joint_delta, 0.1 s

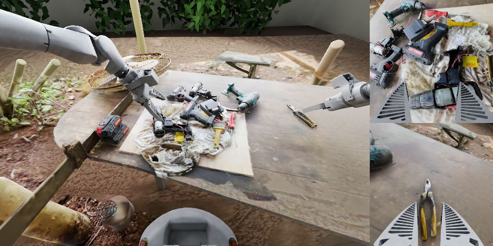R joints 67 -69 -152 -60 86 -20 28, 632 -622 74, 58 2 -82, 21 -97 12, 57. L joints -64 46 137 -85 -55 4 -43, 609 134 93, 18 -48 -86, -98 1 -20, 118. Base. Head 0 45. Camera 47 24 559, 71 0 -71, 0 -100 0

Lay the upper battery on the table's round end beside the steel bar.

R500500500500500500500501 L396494590464591515416501 B500500500
